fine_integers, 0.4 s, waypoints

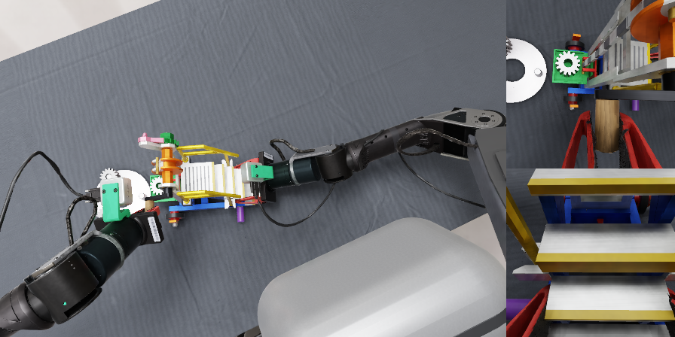R 385 19 50, 32 81 -50, 93 -37 0, 72. L 372 199 242, 37 -39 -84, -36 -90 26, 15. Camera 217 68 923, 21 -10 -97, -44 -90 0
38459,1936,5020,-19176,-13074,-11068,7157,37232,19893,24169,26890,-4236,6359,1453

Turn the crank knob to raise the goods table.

38433,1815,4829,-19329,-13027,-10963,3115,37025,19296,23295,26909,-4215,6442,0
